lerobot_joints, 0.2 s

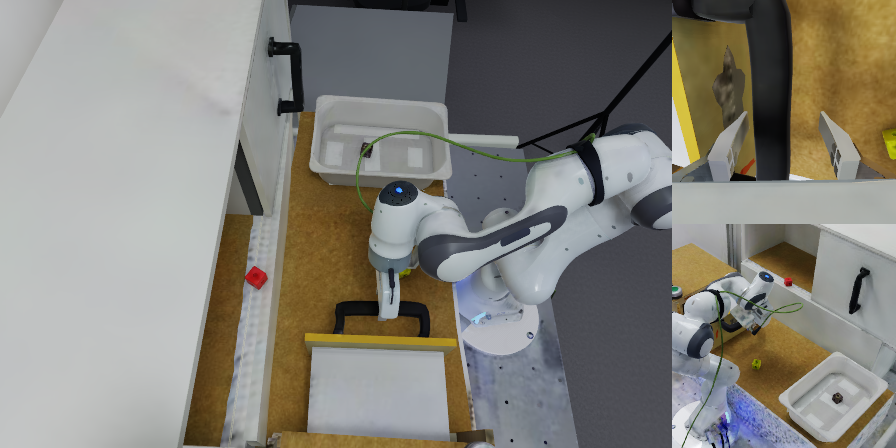R joints 16 -39 -6 -154 17 117 50, 332 125 151, 0 34 -94, 0 -94 -34, 69. Camera 452 422 1139, 0 -45 -89, -100 -3 2
{"j1.pos": 16.0, "j2.pos": -39.2, "j3.pos": -6.3, "j4.pos": -153.7, "j5.pos": 16.8, "j6.pos": 117.2, "j7.pos": 49.5, "grip.pos": 87}

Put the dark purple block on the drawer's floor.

{"j1.pos": 16.0, "j2.pos": -40.3, "j3.pos": -6.9, "j4.pos": -154.1, "j5.pos": 16.2, "j6.pos": 116.8, "j7.pos": 49.5, "grip.pos": 88}
